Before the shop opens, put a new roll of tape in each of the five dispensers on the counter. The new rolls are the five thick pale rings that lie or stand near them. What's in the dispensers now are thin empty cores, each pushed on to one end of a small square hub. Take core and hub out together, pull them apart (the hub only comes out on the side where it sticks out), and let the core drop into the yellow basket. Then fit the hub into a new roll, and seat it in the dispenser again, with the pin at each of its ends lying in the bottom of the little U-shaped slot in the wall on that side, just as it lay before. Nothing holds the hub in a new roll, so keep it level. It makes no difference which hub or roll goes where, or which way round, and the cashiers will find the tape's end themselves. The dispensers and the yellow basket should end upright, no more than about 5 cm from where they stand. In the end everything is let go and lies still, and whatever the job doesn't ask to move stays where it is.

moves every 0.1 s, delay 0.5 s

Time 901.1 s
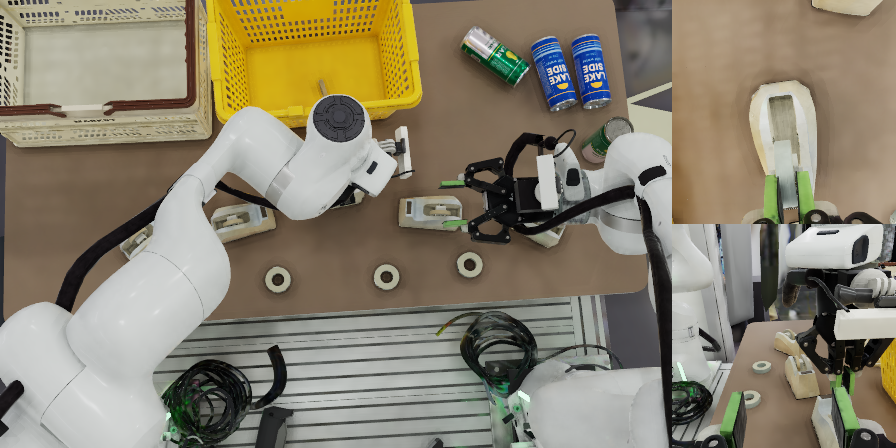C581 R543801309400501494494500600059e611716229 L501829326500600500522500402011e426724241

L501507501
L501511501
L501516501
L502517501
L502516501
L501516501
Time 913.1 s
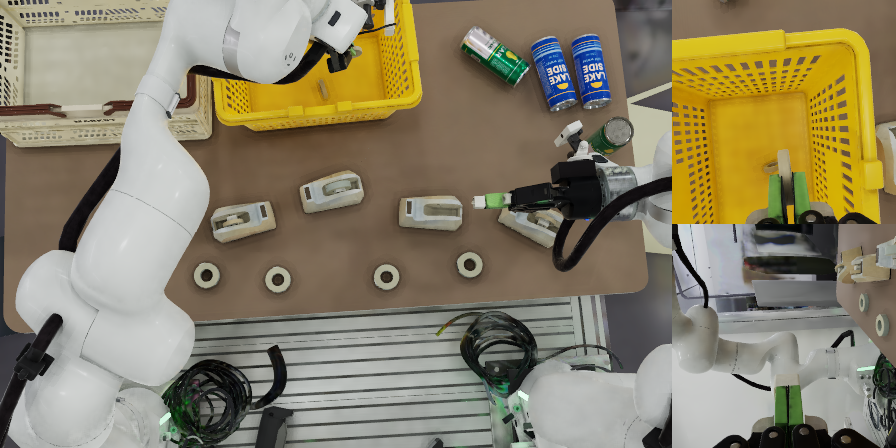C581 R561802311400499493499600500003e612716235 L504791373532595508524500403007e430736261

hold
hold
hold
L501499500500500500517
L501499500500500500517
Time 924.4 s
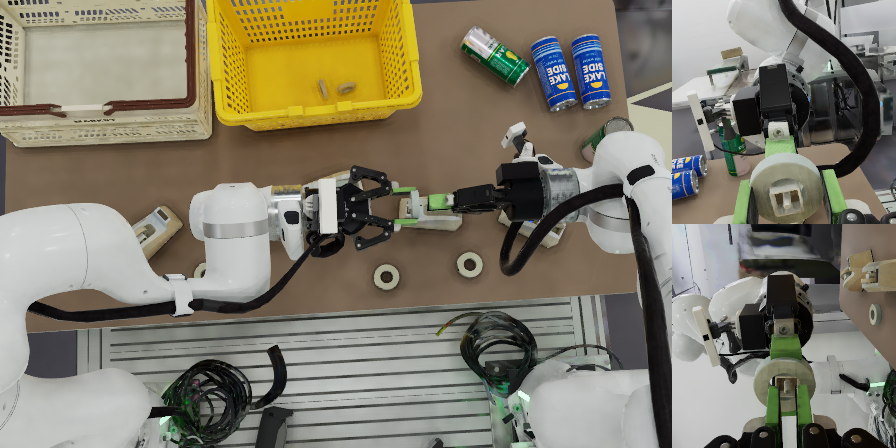C581 R541801310400503494503600500012e609716224 L533801308600500506506500400043e387731260

R495492499501500471500
R494491499501500471500
R493492500501500470500
R493492501501500470500
R492494501501500470500
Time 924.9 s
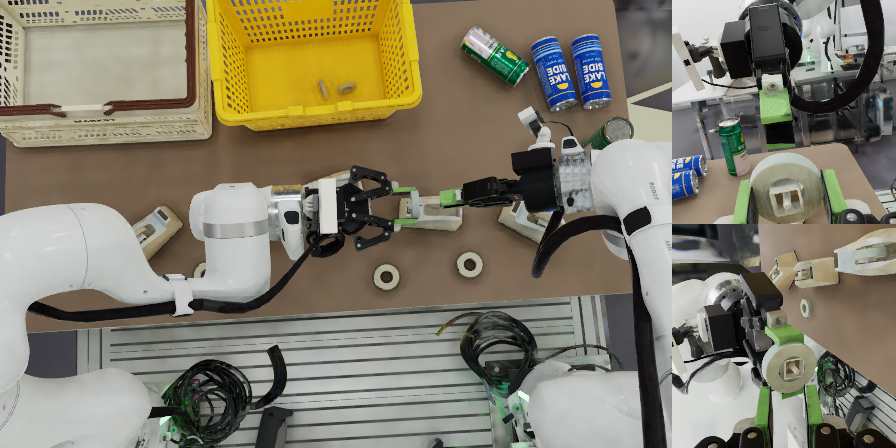C581 R543794310412548494548588503024e607720203 L533801308600500506506500400043e387731260

R492494501501501471500
R491496501500501471500e487495516
R490496501500500471500e487493522
R492497502500500475500
R493499502501500479500
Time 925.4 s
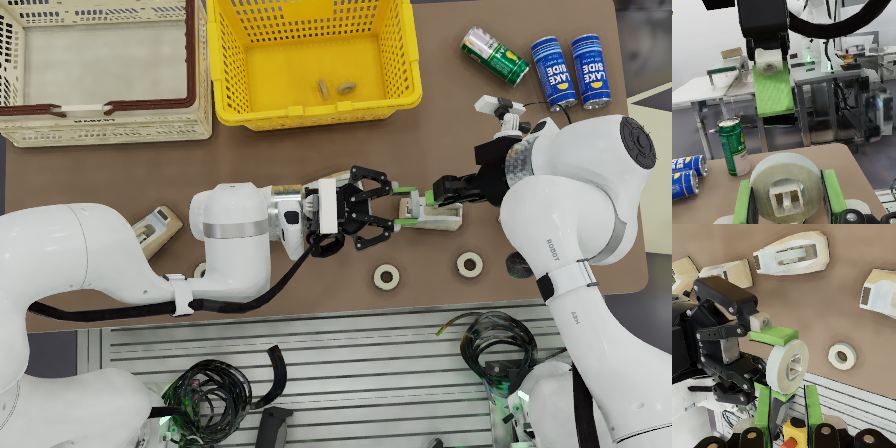C581 R538790309449586497586551506024e600723196 L533801308600500506506500400043e387731260

R499500502500500487500
R499499502500501493500
R503499503
R502500501
hold
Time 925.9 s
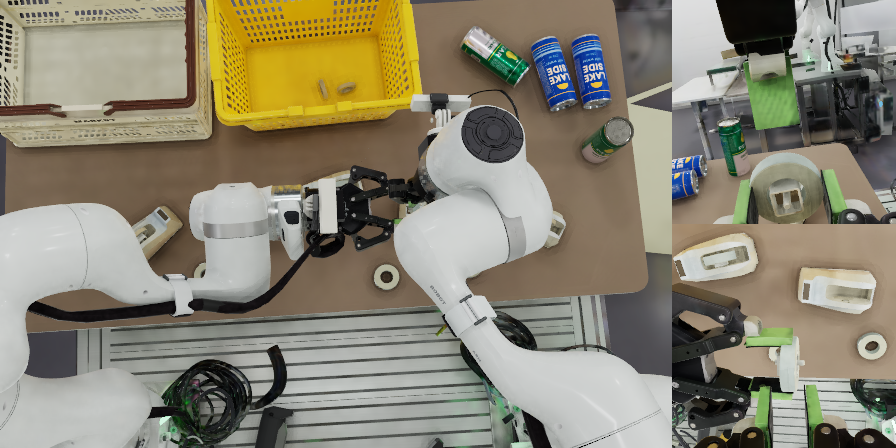C581 R533788309494600499600506507024e593721202 L533801308600500506506500400043e387731260

R502500501
R502500501
hold
hold
hold
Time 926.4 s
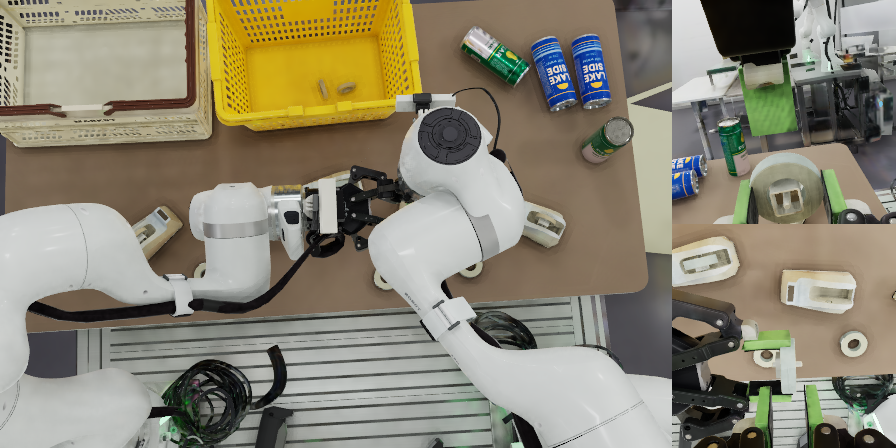C581 R532788309499600500600501506024e591721204 L533801308600500506506500400043e388731260

hold
R500502500
R499504500
R499509500500501499500 Le516487484
R499513501 Le522484478
R500515501
R500514501
R499510500 L498500503e516491484
R499507500 Le526485474
R499503500500500501476 L503500496
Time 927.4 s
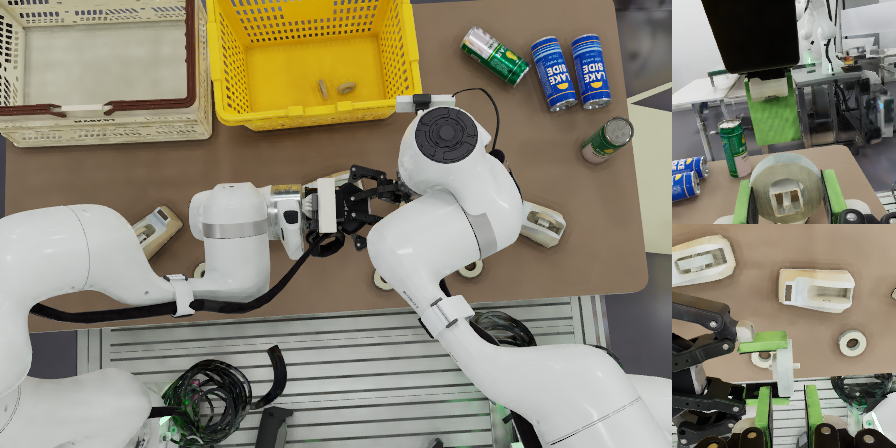C581 R532791309501600499600499505024e591721205 L533801309600499506506501400043e390729258

R499503500500500501476 L503499499
R499501500500499500479 L496499505e509496491
R497501498500499500489 L497499503e513494487
R501502496499500500489
R502502496499500500489
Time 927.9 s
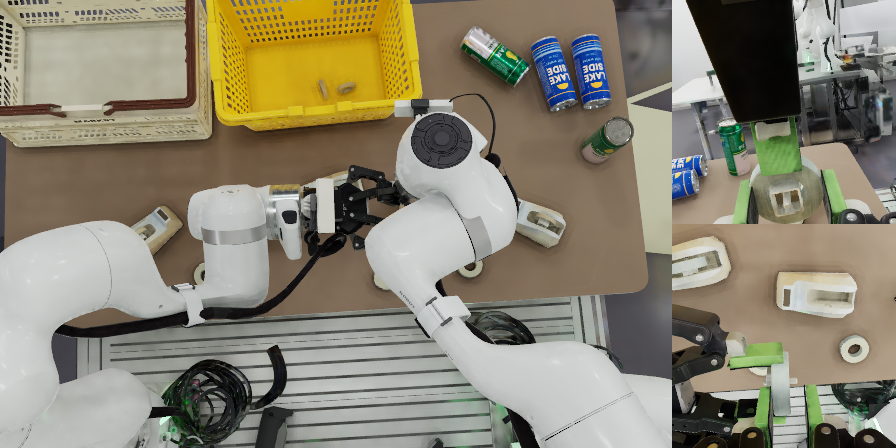C581 R532795309501600499600499505021e591721205 L534802307600501505505501400043e397724250

R499501497 L499498502500499499516
R499501498 L498498502500499500516
R499501498 L498498502499499500516e515494484
L499499501500500500511e519493481
L494501497
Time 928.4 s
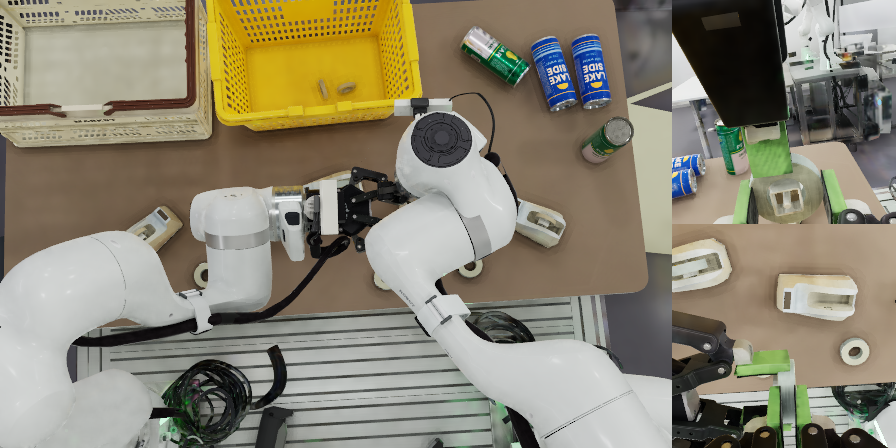C581 R532796310501600500600499505011e591721205 L534802308600500506506500400043e402722246

L488502497
R501501502501497500490 L475502497
R502504502500494500490 L470503495e462502505
R508514504500483500490 L462501494e443506510
R512522506500473501490 L457503493
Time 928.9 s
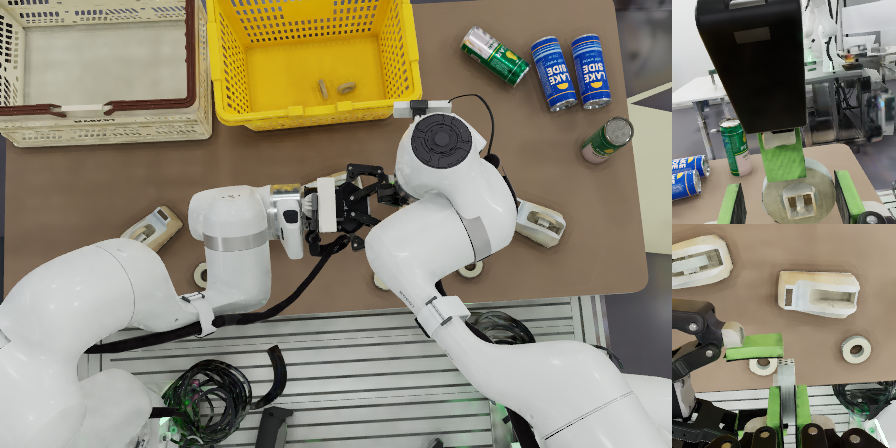C581 R532796309501600499600499505011e591721205 L533801309600500506506500400059e402721243

R516533508500463501490 L465505491
R519537509500455501490 L476506492
R520539509500453501490 L491506494e502496490
R520539509500453501490 L498506495e513493491
R518537508501455501490 L503506494
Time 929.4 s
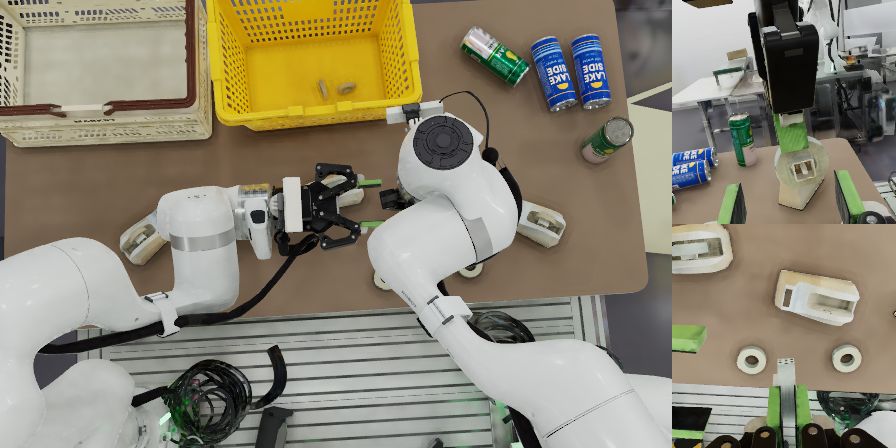C581 R535801309501600498595499530011e592720206 L515800309600499507507501400059e390722242

R517535508501458501490 L502506496
R514525507501469501490 L500505497
R509517506500479501490 L500505497
R503506504500490500490 L501504497e511496495
R500502502 L501502498e510496495
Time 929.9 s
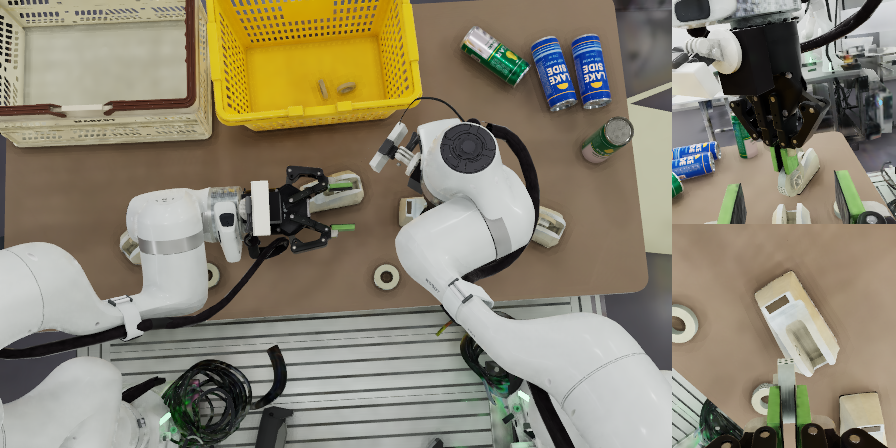C581 R545821313501600499539501592011e598718212 L509800308600499507507501400059e381723240

R499500502 L501502499
hold
R500500502
R500500502
hold
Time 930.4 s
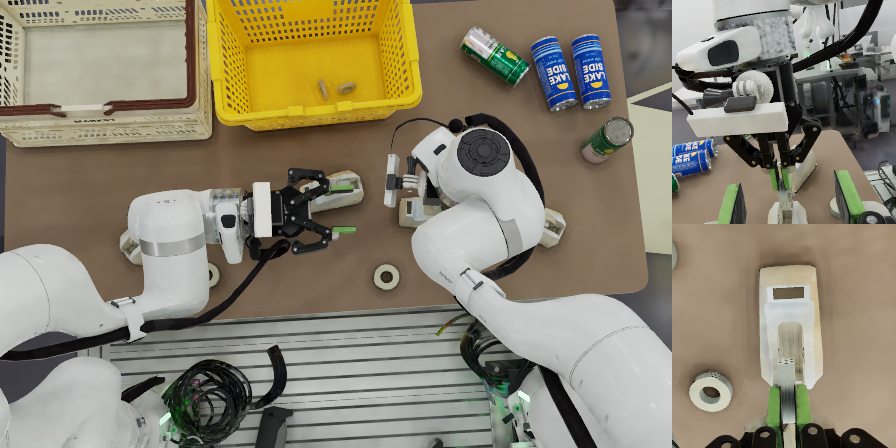C581 R549829314501600499506501600011e600717216 L509801307600500506506501400059e383722239

hold
hold
hold
hold
R498502502
